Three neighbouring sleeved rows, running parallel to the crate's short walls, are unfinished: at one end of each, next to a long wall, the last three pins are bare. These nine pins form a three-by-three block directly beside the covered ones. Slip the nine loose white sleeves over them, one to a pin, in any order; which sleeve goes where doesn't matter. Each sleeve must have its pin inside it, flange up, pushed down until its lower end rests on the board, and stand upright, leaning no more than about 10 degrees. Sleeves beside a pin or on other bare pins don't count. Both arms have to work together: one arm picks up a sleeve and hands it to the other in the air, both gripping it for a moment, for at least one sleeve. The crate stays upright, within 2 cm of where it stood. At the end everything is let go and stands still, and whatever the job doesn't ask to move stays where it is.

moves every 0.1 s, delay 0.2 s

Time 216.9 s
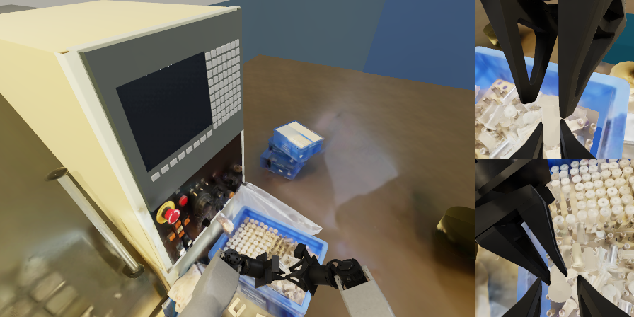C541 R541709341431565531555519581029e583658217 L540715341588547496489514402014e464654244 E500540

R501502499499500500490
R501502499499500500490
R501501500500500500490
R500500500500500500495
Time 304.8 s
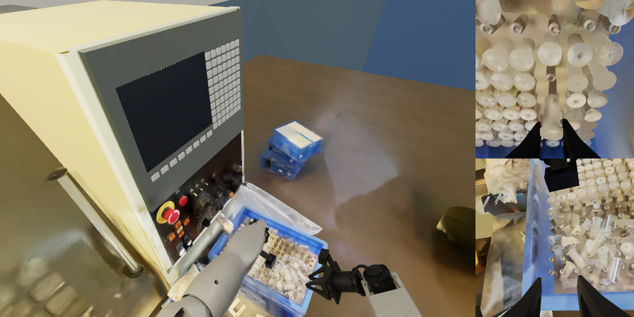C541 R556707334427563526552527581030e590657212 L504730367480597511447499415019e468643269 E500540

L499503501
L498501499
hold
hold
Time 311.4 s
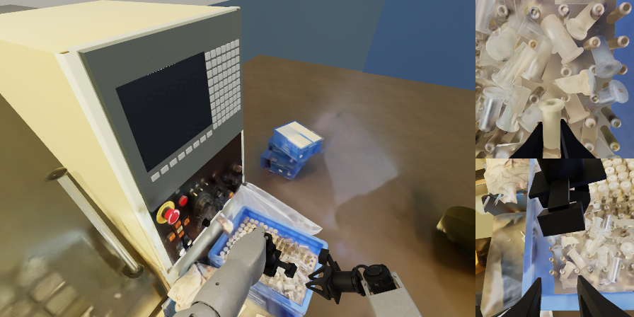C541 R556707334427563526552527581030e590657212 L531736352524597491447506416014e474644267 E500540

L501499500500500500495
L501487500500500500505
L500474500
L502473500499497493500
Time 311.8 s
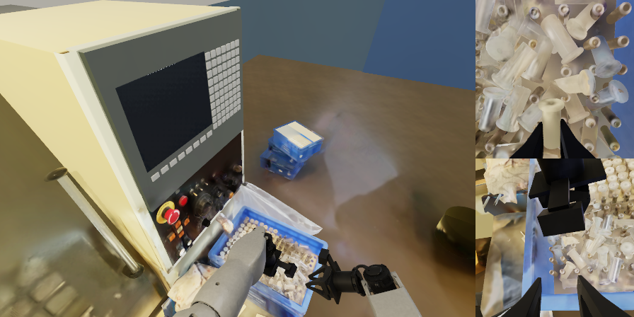C541 R556707334427563526552527581030e590657212 L531736352524597491446505416014e473644266 E500540

L501480499497494486500
L500488494496493484500
L499492489495493485500
L504491487495494485500
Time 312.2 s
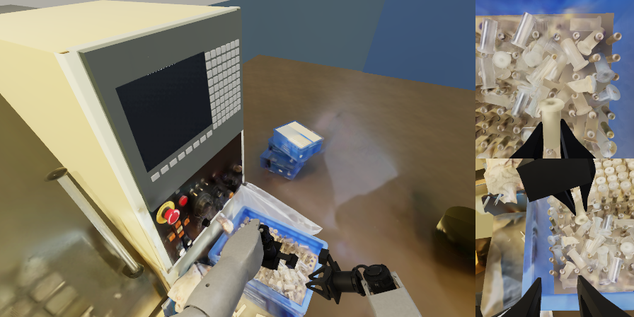C541 R556707334427563526552527581030e590657212 L533725353540591491454511412014e470646263 E500540

L507489488495494485500
L508489488496493485500
L508490487496493484500e494507482
L509492484495494484500e495507482
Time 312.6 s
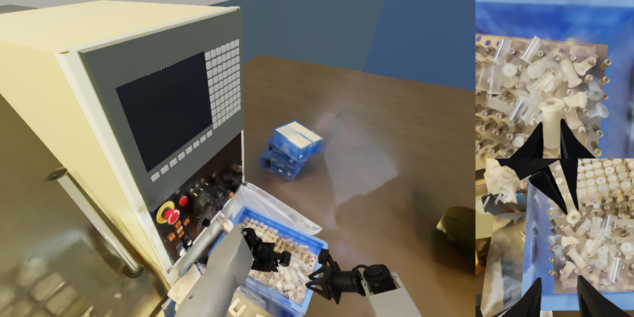C541 R556707334427563526552527581030e590657212 L534721350557582490464514408014e467649257 E500540

L507493485495494485500
R492496505 L506494488496494486500
R485493509 L508495488497495487500
R482491511 L508497489497496490500
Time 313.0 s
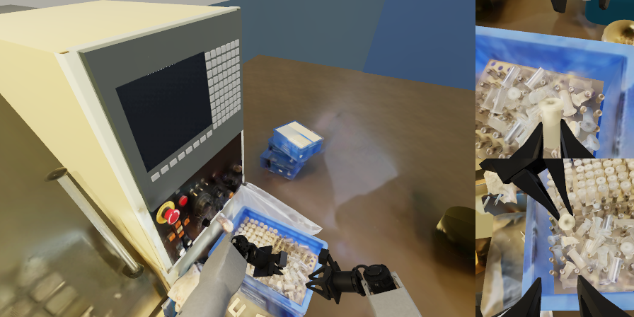C541 R556707334427564526552527581030e589657213 L538717345574566492476515404014e467652251 E500540

R489493508 L507497493498498494500
R494499505 L506497495499498495500
R494504504 L505496496499498495500
R493505504 L504496497499497495500
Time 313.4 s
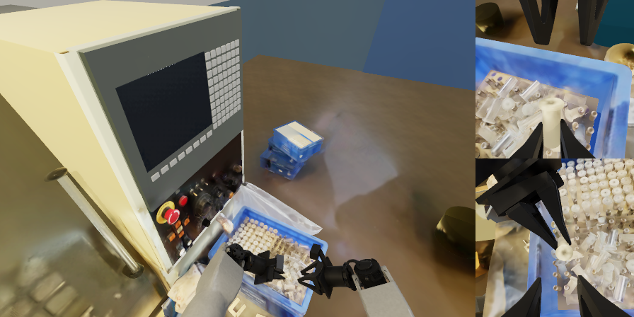C541 R550704336427563526551527581030e587658215 L540717342582557493482514403014e467653246 E500540

R492504504 L504498495499498496500
R493505502 L504498495499499495500e497501496
R494505502 L504498495499499495500e496500497
R494505503 L502498497499498496500
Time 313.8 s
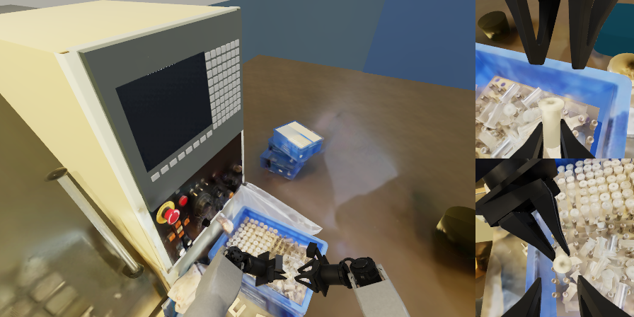C541 R547705338427563526552526581030e585658216 L541715341586551495486514402014e468654244 E500540

R495505502 L499500498
R498503501 L498501499
R501502500
R501502500
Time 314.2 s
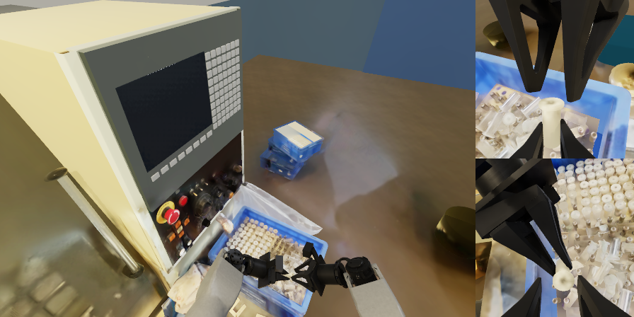C541 R545706339427563526552526581030e584658217 L543714340588547496489514402014e468654243 E500540

R501502500
R501502500
hold
hold
hold
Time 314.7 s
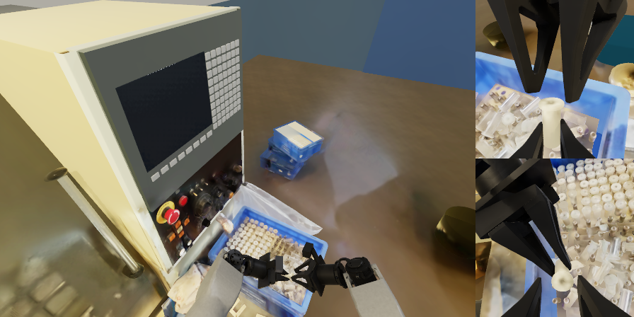C541 R545706339427563526552526581030e584658217 L543714340588547496489514402014e468654243 E500540

hold
R499502501501501498500
R497504502501502495500
R495504502500502495500
R493504500
R495504500501500499500
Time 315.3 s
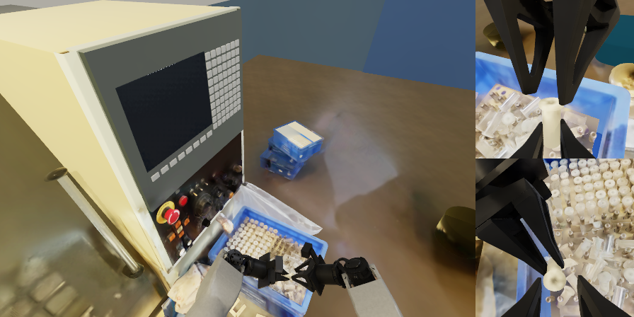C541 R545709340431567528555523580030e583658217 L543714340588547496489514402014e468654243 E500540

R497503499
R498501499500500500495
R499500498499500500495
R499500499499500500490
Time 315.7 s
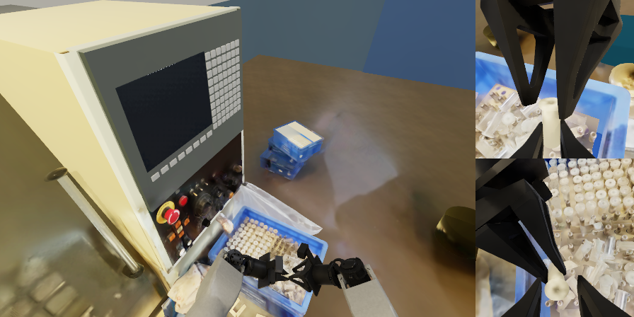C541 R544709340432567529555521581030e582658217 L543714340588547496489514402014e468654243 E500540

R499500498500500500490
R500500499500500500490
R500500499500500500490
R500499500500500500495
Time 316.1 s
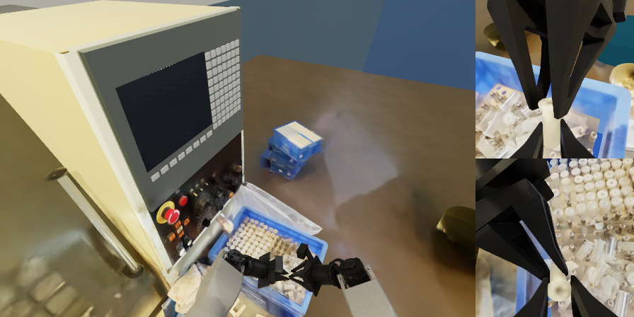C541 R544709340432567529555521581019e582658217 L543714340588547497489514402014e468654243 E500540

R500499500500500500495
R500499500500500500495
R500499500500500500505
hold
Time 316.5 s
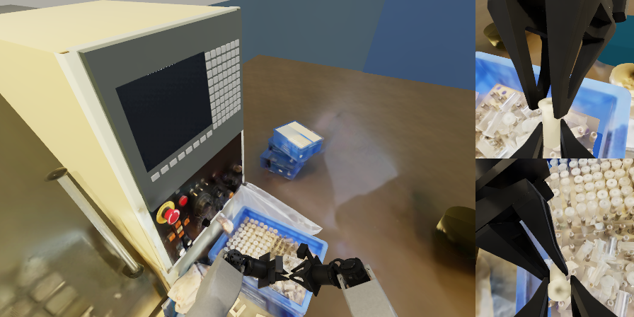C541 R544709340432567529555521581018e582658217 L543714340588547497489514402014e468654243 E500540

hold
L500499500500500500519
L500499500500500500519
L500499500500500500512
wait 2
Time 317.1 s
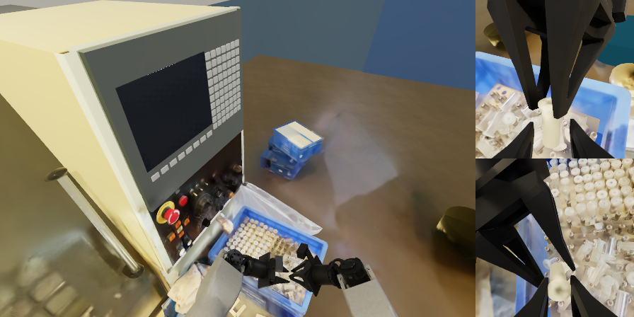C541 R544709340432567529555521581018e582658217 L543714340588547497489514402031e467654243 E500540

hold
R504494499 L488493500
R508488497 L475487501
R499494505501494496500 L469489493502497507500
R490502514502488491500 L470496485504494514500
R482509518501485488500 L473498478506494516500
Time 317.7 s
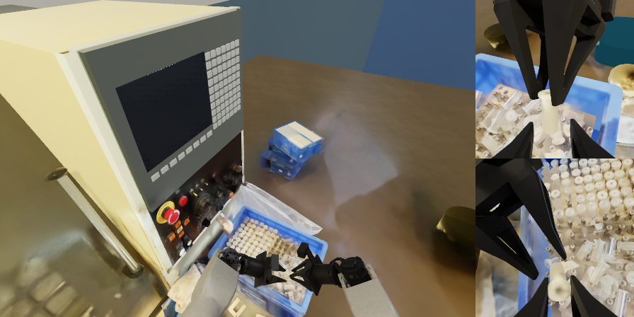C541 R544708340432568528555521581018e583658218 L537711340588547497489514402032e464655240 E500540

R482504524503486489500 L474499476505494516500
R483505523503486489500 L472497482505494516500
R484509519502486489500 L470493486506494516500
R484509518502487489500 L468494488506493516500
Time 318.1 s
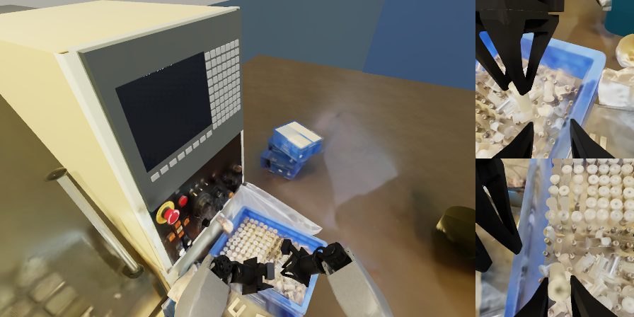C541 R536711345438577517540512591019e586657229 L526710334575565508494519402032e455657227 E500540

R483506519502487489500 L469493488506493516500
R481506519502486489500 L470494487505494516500
R480506520502486489500 L470495487505494516500
R481506521502486489500 L470493489505494516500
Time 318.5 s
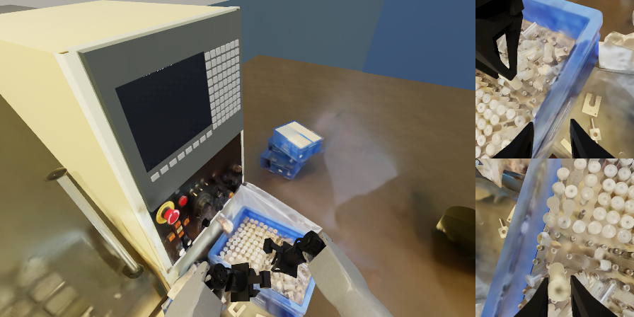C541 R529716350449586507523505597019e585654243 L514707330557580521499526404032e446657217 E500540

R478505519502486489500 L469493489506494516500e475493485
R477504519502486489500 L482496492504496509500e482495492
R479503518502487491500 L493499496501499503500
R486501514501492494500
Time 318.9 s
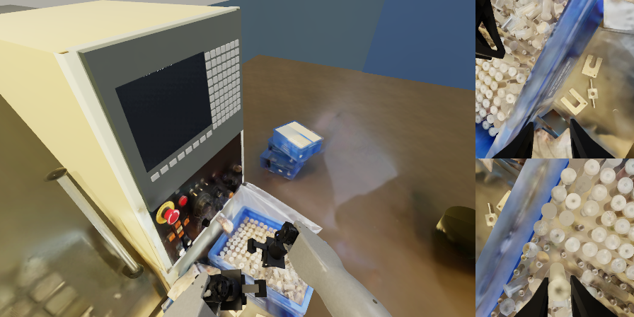C541 R521721355463593500503501600019e580650256 L503705326537588531500533406032e439655211 E500540

R489500511501493495500
R490501509500493495500
R491504507500493495500 L501498501
R490500508501495496500
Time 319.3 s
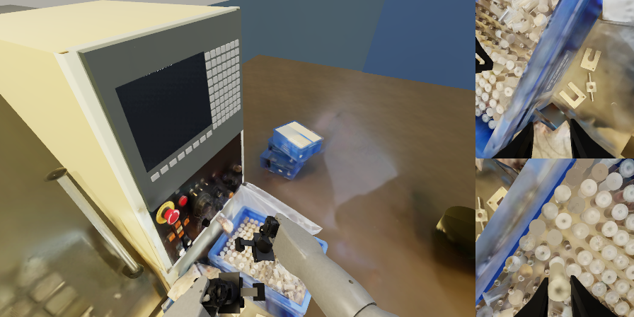C541 R515722360472596498490499600019e574646265 L501705325535588531500533406032e436654210 E500540

R491498507501496497500
R495501505
R498505503
R499507502
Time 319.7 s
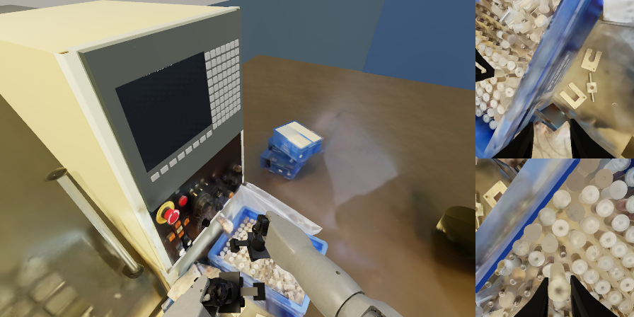C541 R511723362477597496484500599019e570643270 L502705325535588531500534406032e436654210 E500540

R499507501
R498503502
R498499502
R499498502
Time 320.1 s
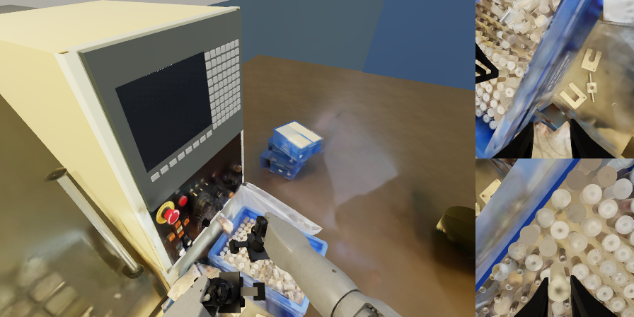C541 R511726362477597496484500599019e569642271 L502705325535588531500534406032e436654210 E500540

R500499502
hold
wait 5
R499502500
R498505500
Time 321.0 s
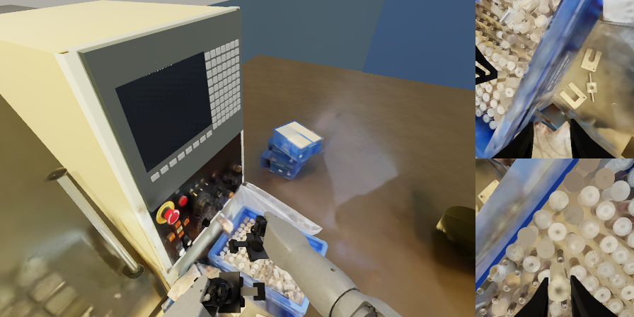C541 R511726363477597496484500599019e568642271 L502705325535588531500533406032e436654210 E500540

R498506501
R498505500
R499502501
hold
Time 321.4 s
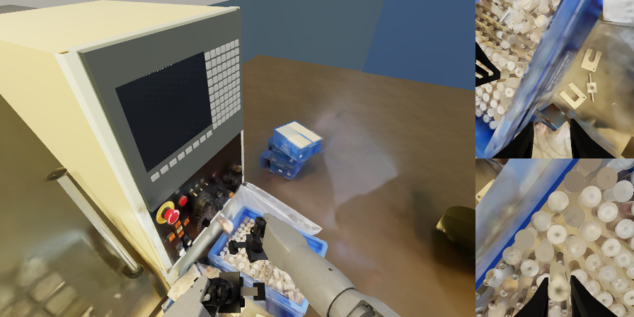C541 R510728363477597496484500599019e567642272 L502705325535588531500533406032e436654210 E500540

hold
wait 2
R499502500
R499505500
R499506500
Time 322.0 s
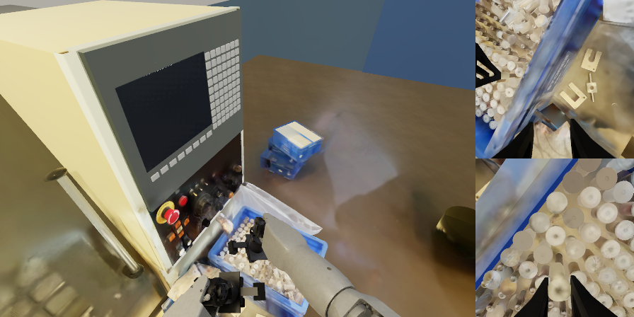C541 R510729363477597496484500599018e566641272 L502705325535588531500533406032e436654210 E500540

R499503500
hold
hold
hold
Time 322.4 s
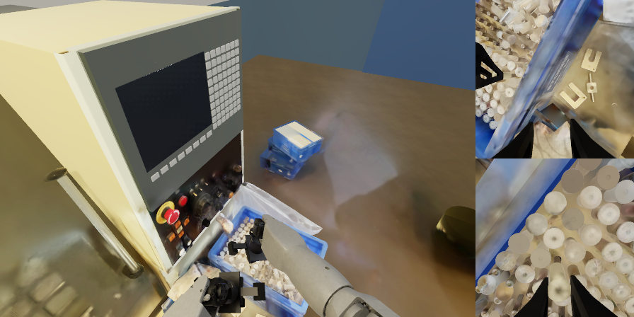C541 R510731363477597497484499599019e565641273 L502705325535588531500533406032e436654210 E500540

R500503500
R500506500
R501507500
R501507500
R501504500500500500514
